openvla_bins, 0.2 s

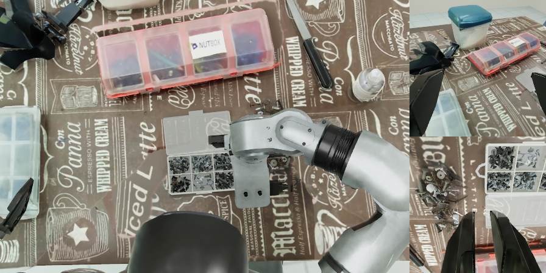R 62 25 822, 1 15 99, -100 6 0, 12. L -279 49 695, 43 -81 40, 90 42 -11, 82. Camera 923, 0 -16 -99

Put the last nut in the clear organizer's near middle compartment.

132 127 127 128 128 128 38 128 128 128 128 128 128 255
